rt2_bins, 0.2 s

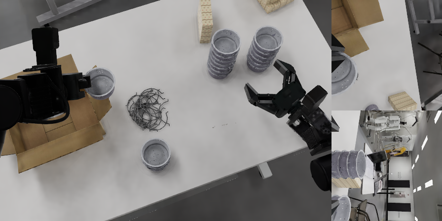R 526 -306 164, 92 39 0, 39 -92 0, 95. L 598 119 218, 42 -39 -82, -32 -91 27, 7. Camera 152 48 1105, 34 -10 -94, -28 -96 0

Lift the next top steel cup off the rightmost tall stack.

0 134 108 123 128 128 118 25 130 138 128 128 128 128 255
